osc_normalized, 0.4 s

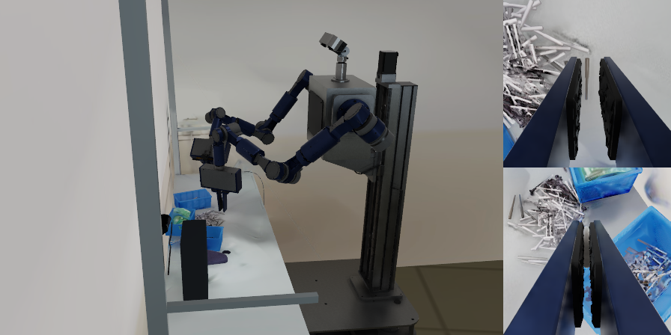R 525 -85 131, 26 58 -77, 91 -42 -1, 2. L 454 56 67, -5 -11 -99, -88 47 -1, 10. Camera 525 1775 858, -10 -93 -34, -99 11 0

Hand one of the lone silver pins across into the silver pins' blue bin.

[0.303, -0.106, -0.395, -0.094, 0.061, 0.008, 1.00, 0.014, 0.026, -0.152, 0.117, -0.075, -0.023, 0.78]
